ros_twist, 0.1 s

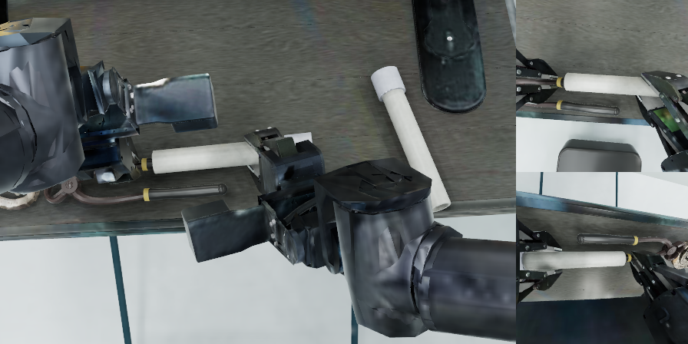R 537 -15 46, 70 30 -65, 67 5 74, 27. L 534 139 38, 9 -13 -99, -100 -5 -8, 9. Camera 142 11 925, 39 -2 -92, -6 -100 0

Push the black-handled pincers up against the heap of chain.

right_twist: {linear: {x: -0.001, y: -0.001, z: -0.005}, angular: {x: -0.04, y: 0.00, z: 0.00}}
right_gripper: {position: 0.041}
left_twist: {linear: {x: 0.002, y: 0.004, z: 0.000}, angular: {x: 0.00, y: 0.00, z: 0.00}}
left_gripper: {position: 0.000}
